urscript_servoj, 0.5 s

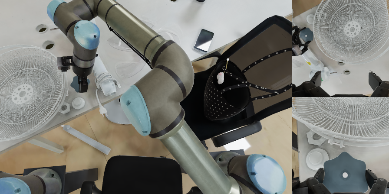R joints 129 -26 29 77 71 -60, 422 238 820, -8 36 -93, 98 20 -1, 78. L joints 72 -128 113 -102 -83 -15, 363 442 1166, 47 -1 -88, 1 100 0, 87. Camera 69 -2 1510, 36 -7 -93, -9 -100 4
servoj([2.2443, -0.4543, 0.5044, 1.3452, 1.2310, -1.0507]) # right
rq_move(27) # right
servoj([1.2644, -2.2294, 1.9712, -1.7881, -1.4463, -0.2608]) # left
rq_move(1) # left

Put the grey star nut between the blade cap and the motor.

servoj([2.2417, -0.4213, 0.5496, 1.2652, 1.2305, -1.0528]) # right
rq_move(143) # right
